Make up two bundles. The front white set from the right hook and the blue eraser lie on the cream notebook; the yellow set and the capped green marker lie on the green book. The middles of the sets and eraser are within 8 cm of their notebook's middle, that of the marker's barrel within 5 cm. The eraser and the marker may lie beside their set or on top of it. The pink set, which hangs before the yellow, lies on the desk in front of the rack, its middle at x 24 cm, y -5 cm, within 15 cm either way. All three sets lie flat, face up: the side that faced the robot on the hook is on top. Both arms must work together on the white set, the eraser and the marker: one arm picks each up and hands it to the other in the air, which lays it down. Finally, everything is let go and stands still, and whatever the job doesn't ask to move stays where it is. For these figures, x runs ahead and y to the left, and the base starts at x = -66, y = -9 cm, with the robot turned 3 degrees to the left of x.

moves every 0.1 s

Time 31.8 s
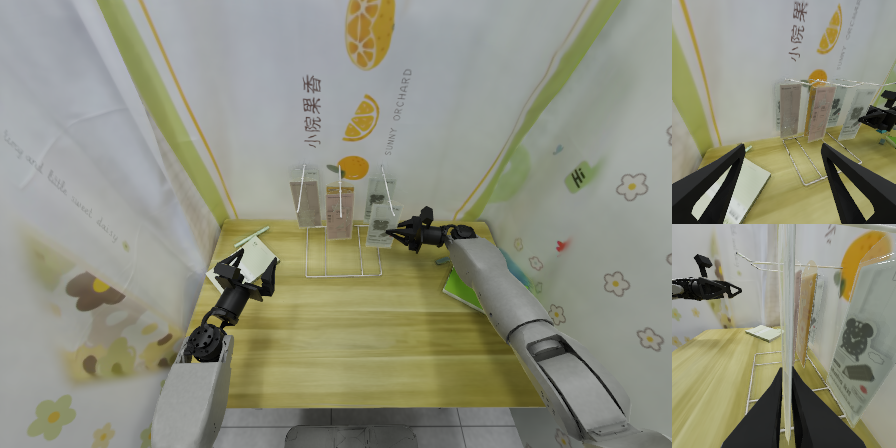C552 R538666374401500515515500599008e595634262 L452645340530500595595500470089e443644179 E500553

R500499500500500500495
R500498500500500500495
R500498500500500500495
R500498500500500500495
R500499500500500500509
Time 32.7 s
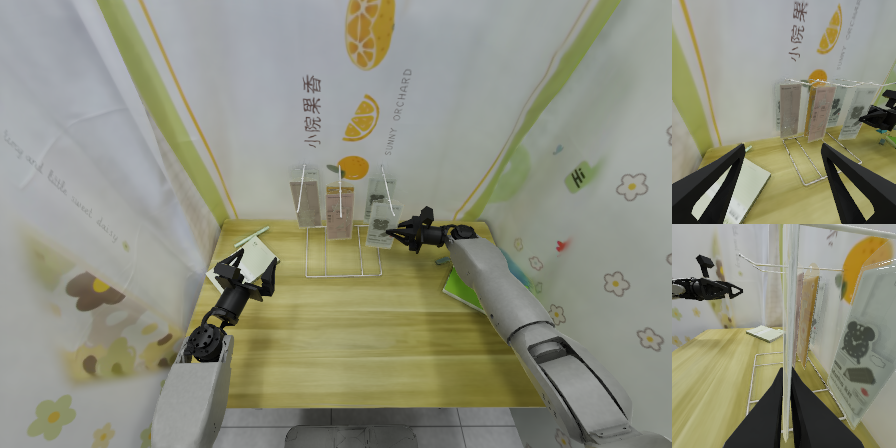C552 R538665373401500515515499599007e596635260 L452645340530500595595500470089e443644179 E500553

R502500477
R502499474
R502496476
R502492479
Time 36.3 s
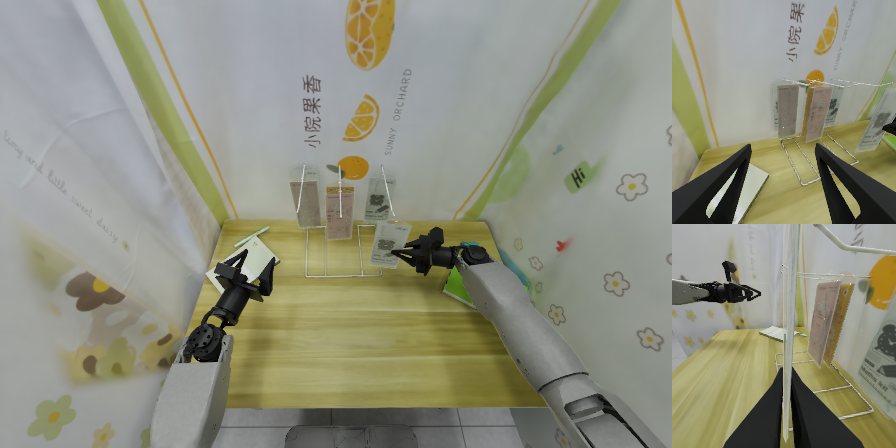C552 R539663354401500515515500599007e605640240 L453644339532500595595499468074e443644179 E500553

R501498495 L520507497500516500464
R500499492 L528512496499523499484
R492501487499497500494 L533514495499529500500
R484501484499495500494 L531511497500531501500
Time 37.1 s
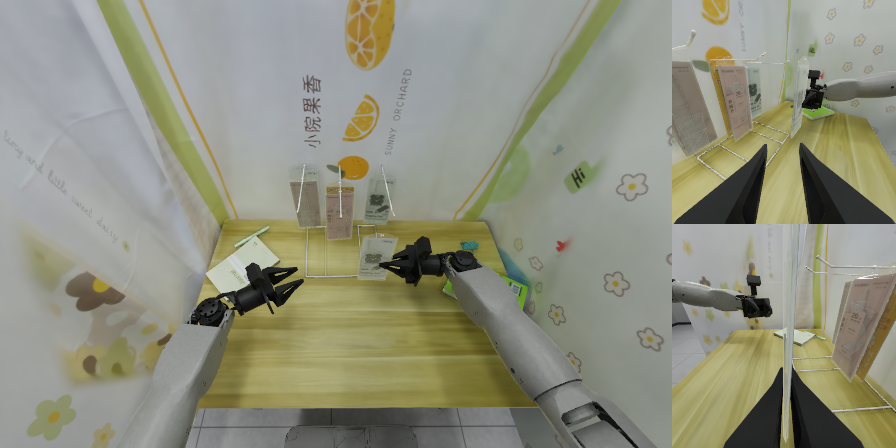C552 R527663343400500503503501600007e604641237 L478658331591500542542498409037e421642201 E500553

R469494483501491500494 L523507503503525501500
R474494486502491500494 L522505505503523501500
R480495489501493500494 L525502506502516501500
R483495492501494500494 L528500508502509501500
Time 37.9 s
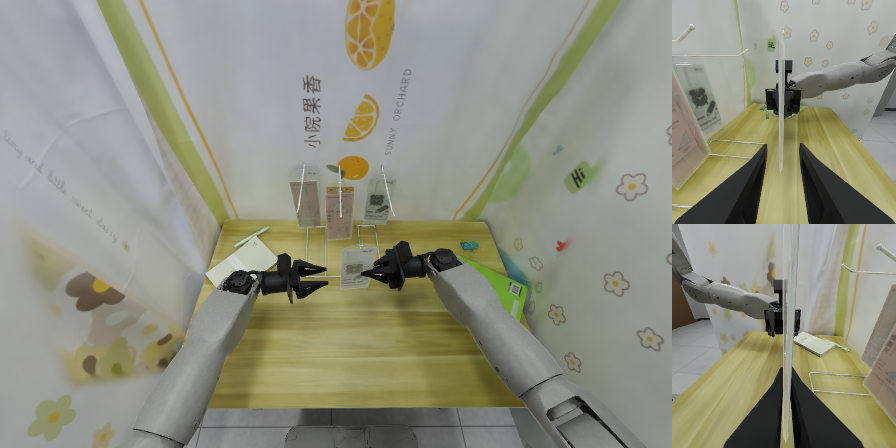C552 R516662336401500489489499599007e600642239 L494661332599499512512501401037e423643220 E500553

R498499499 L501498501
R498499499
R498499499
R498499499
hold
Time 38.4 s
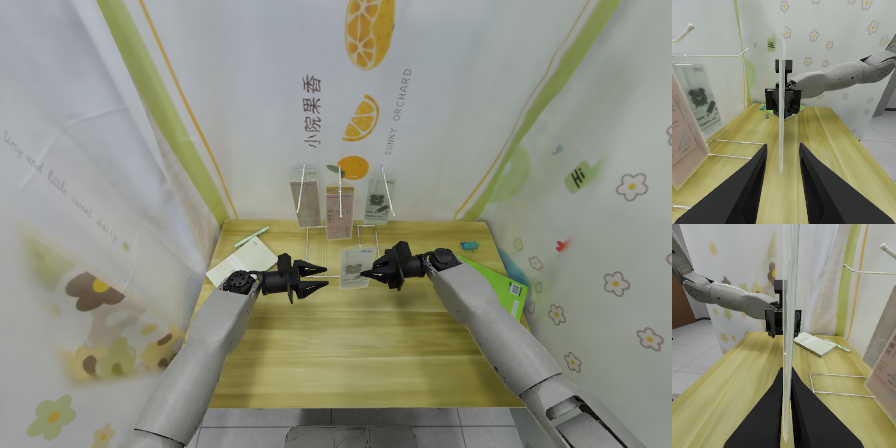C552 R516661336401500489489499599007e600642240 L494661332599500512512501401037e423643220 E500553

hold
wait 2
L504499501
L508499502
L518499503
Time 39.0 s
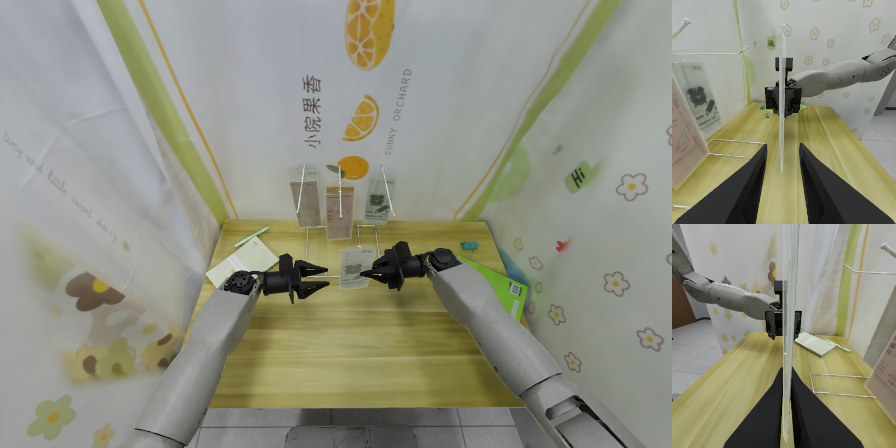C552 R515662336401500489489499599007e600642240 L495662333599501513513501401037e424644221 E500553

L525497505
L530496505
L529496504
L519496504
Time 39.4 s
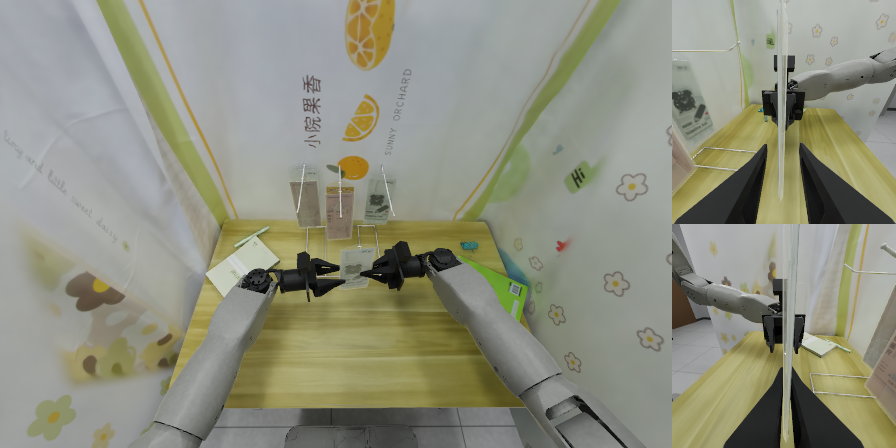C552 R515662336401500489489499599007e600642240 L506662334599500512512502401037e429645223 E500553

L512497503
L505498502
L501498501
hold
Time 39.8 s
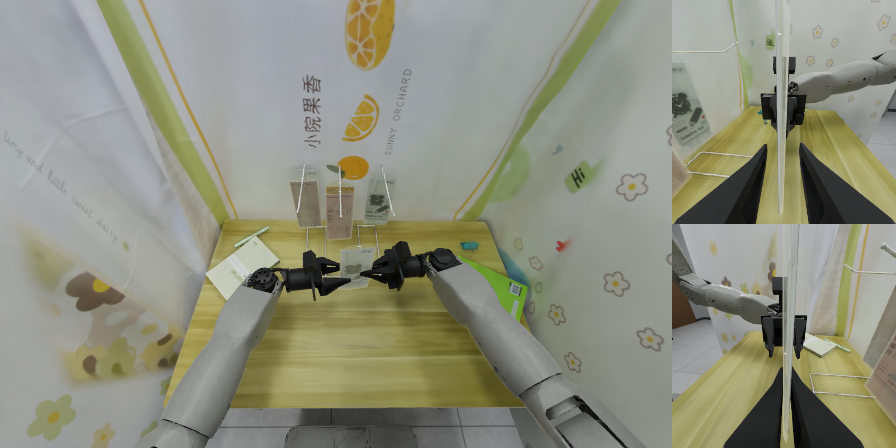C552 R515662336401500489489499599007e600642240 L509661335599500512512501401037e431646223 E500553

hold
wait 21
L501499500500500500462
L500499500500500500462
L500498500500500500478
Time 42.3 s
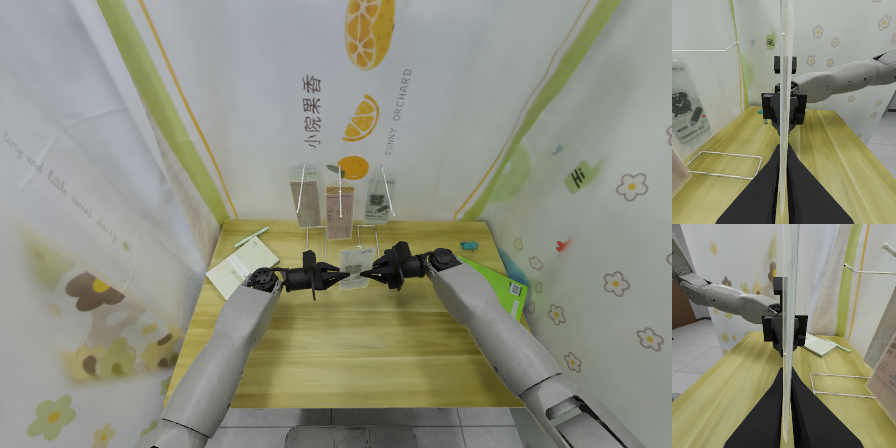C552 R515662336401500488488499599007e600642240 L509661335599500512512501401007e431646224 E500553

L501498500500500500494
L501498500500500500494
L500498500500500500494
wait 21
R500498500500500500536
R500498500500500500536
R500499500500500500527
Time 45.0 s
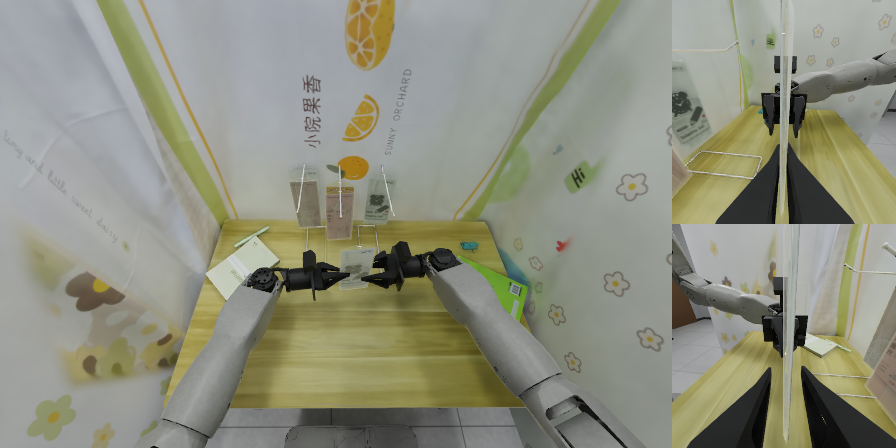C552 R515662336401500488488499599037e600642240 L509661335599500512512501401007e431645224 E500553

R500499500500500500507
hold
R500498500
hold
L497499499
L493499499
L478499497499498499494
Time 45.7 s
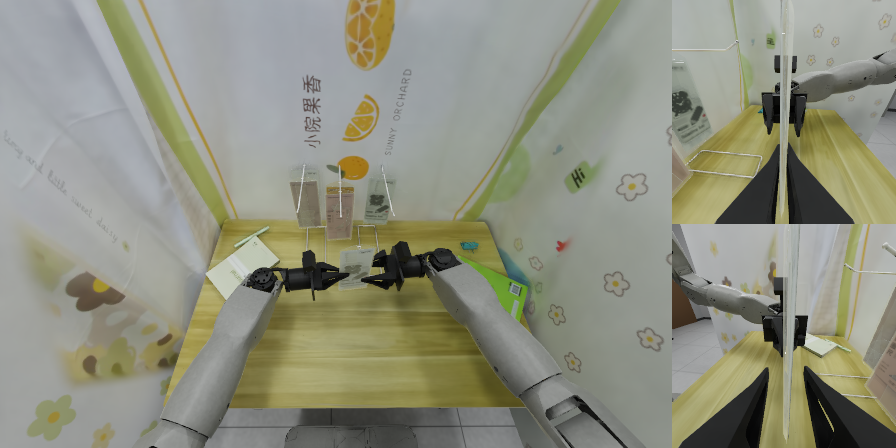C552 R515662336401500488488499599041e600642240 L507661335599500513513501401007e430645223 E500553

L463499497499497497494
R510498501 L461501498497491492494
R519498503 L470503499495486488494
R524500504500500499500 L479504498493482483494
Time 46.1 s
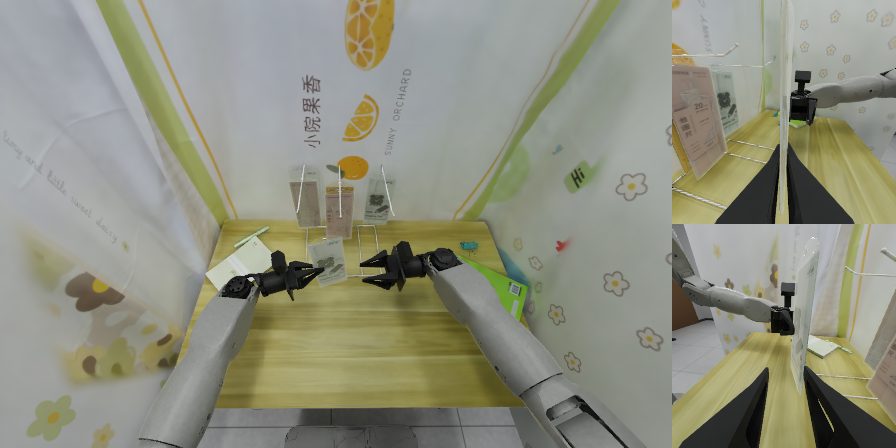C552 R517661335401499487487499599041e601641240 L491659337595488529528496404007e429645216 E500553

R528502507501501497500 L486505497492481480494
R531508512505501493500e522488509 L485504499491479479494
R531512517508501490500e523485513 L483503500492478479494
R533515523510501486500 L480502502492477479494
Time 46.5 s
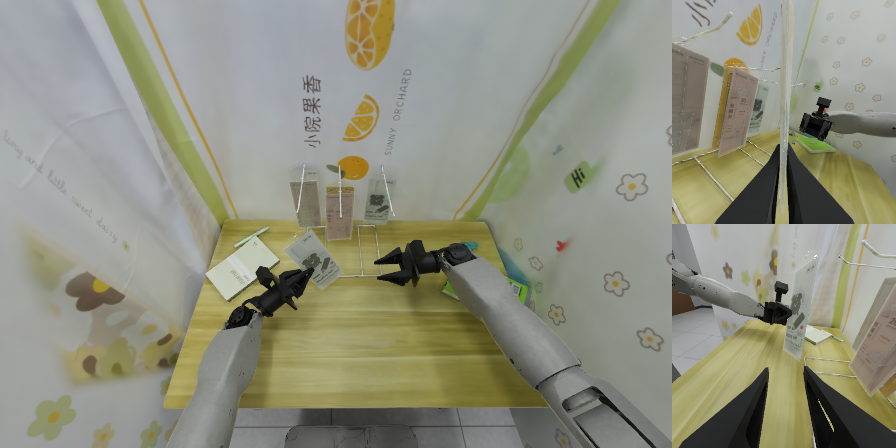C552 R528666340401510488487493599041e607638243 L483661339575468558552473419007e441648203 E500553

R532516525511502485500 L481502502492478479494
R532516526511502485500 L481502503492479479494
R530517524510501485500 L480503504492479479494
R531517522509501485500 L477504506491478479494
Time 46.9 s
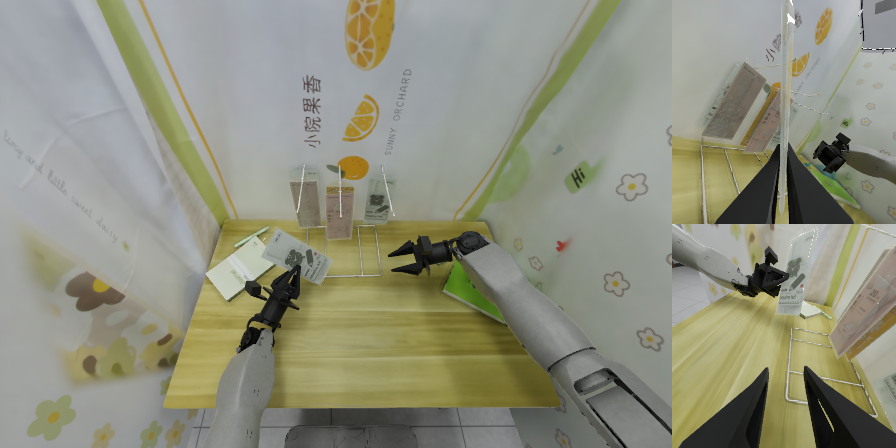C552 R540673350406533493486481597041e612633249 L473662342542459581562448442007e457649195 E500553

R532514522508500485500 L477505507490479479494
R534513520507500485500 L477506507489480479494e530496490
R535512520506500484500 L476506508489481479494e522496493
R536510518504499484500 L474508509489482480494
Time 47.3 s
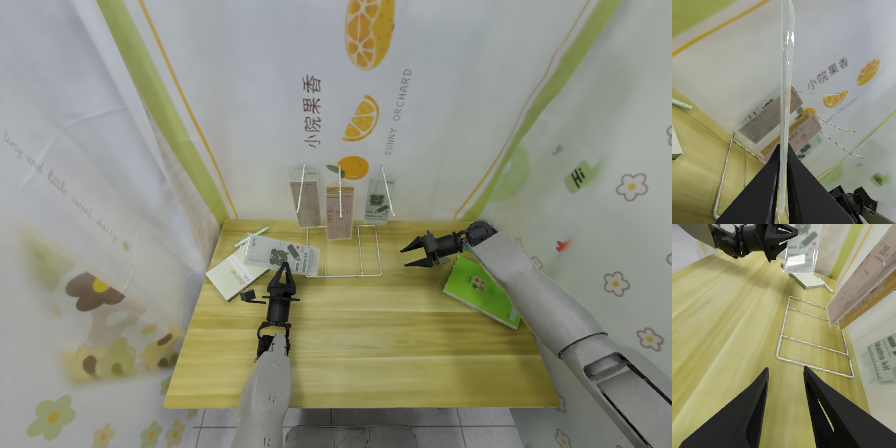C552 R552680357415553496481476595041e616629254 L462666346505467594555422471007e470649193 E500553

R538510517502499484500 L470509511488481480494
R540507516500499483500 L472510512488482478494e514497505
R541506515498498483500 L477509513488484478494e505499508
R542505513497498483500 L473508516488485480494
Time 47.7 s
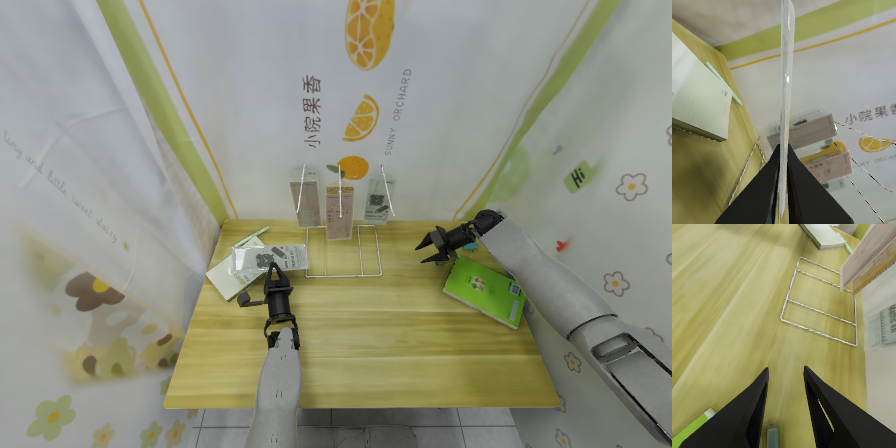C552 R566685362430571493472481594041e619623261 L451675350473492596531405501007e477648194 E500553

R543503513496499482500 L460507517488482480494
R542503512495499483500 L465507518488482479494e502501525
R541503512495498484500 L477507519488484478494e495502527
R533506510496499486500 L475507520489486481494
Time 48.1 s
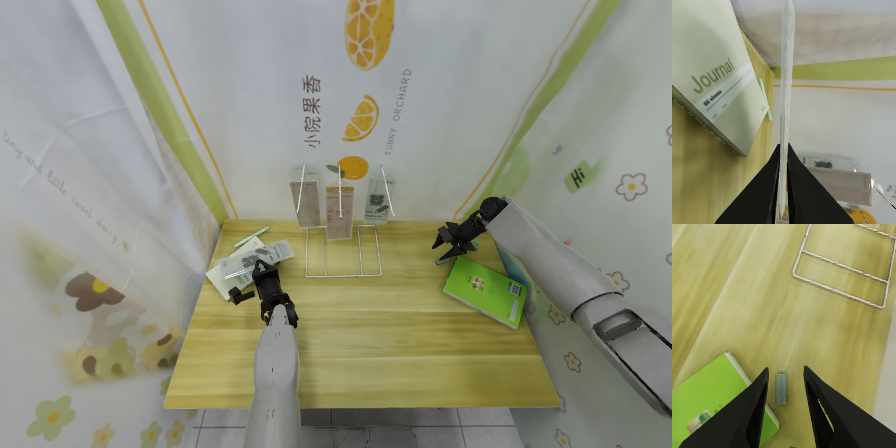C552 R583688366449585486466495594041e620618268 L439682356453523585497403525007e479649204 E500553

R526508509498500489500 L462507517489484483494
R515512505499500494500 L475512514492488486494e487501529
R507516501 L490515512495492490494e479501520
R499515499 L497519508497498496494
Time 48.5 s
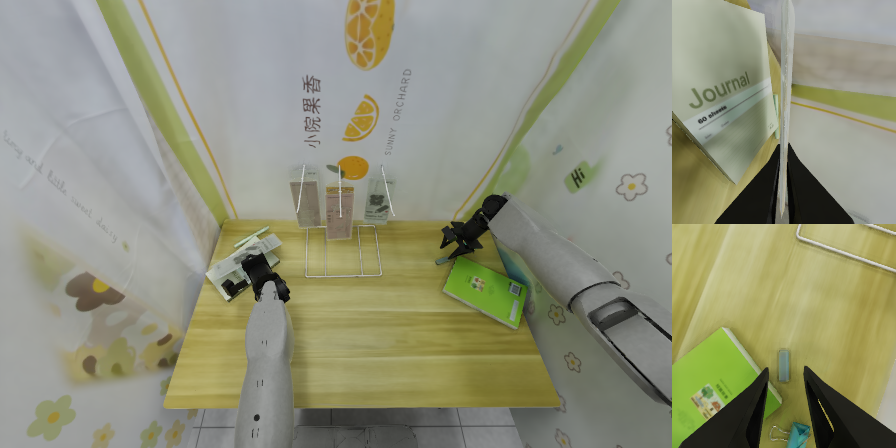C552 R589693368457589485467499594041e619616272 L431687362447541575476409533007e475649215 E500553

R497512499e496497505 L488523499
R500507500e499495504 L494517498e482501500
R502503500 L500510499e478501498
R502498503 L497501500
